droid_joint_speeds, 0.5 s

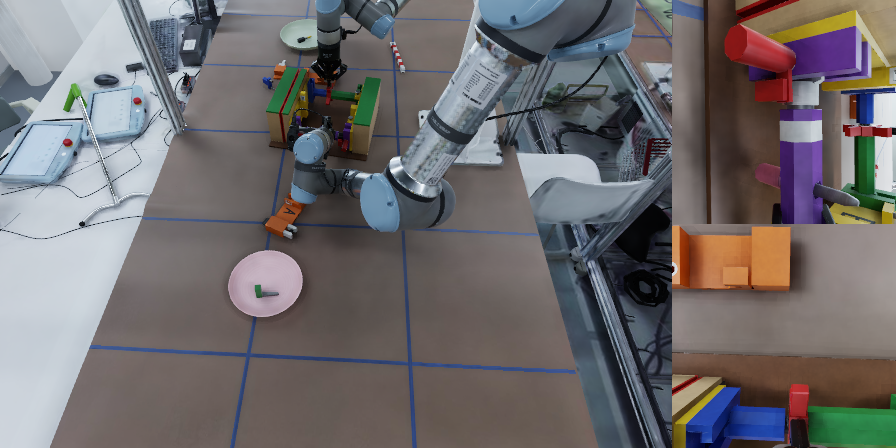R joints 36 -57 99 -94 114 -198, 455 -161 96, 0 0 -100, -99 17 0, 1. L joints -37 -131 -53 -192 -132 -92, 444 65 65, -14 -81 -57, -9 -57 82, 31. Camera 377 1112 1026, 3 -58 -82, -100 -4 0

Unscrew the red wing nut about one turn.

[0.00, 0.03, -0.02, -0.01, 0.00, 0.00, 1.00, 0.00, 0.01, -0.01, 0.00, 0.00, 0.00, 1.00]
